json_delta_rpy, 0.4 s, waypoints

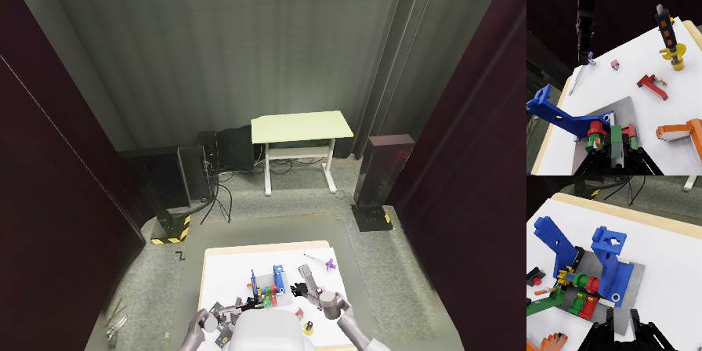R 372 -148 167, 56 44 -70, 46 -87 -19, 20. L 311 20 127, 27 -90 -35, -87 -6 -49, 13. Camera -55 -9 1386, 71 -2 -71, -6 -100 -3

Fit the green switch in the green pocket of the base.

{"right": {"position": {"x": 0.3, "y": 0.2, "z": 0.4}, "rotation": {"roll": -0.1, "pitch": 0.0, "yaw": 0.1}, "grip": 0.29}, "left": {"position": {"x": 13.7, "y": -18.2, "z": -23.8}, "rotation": {"roll": -4.6, "pitch": 5.5, "yaw": 4.5}, "grip": 0.00}}
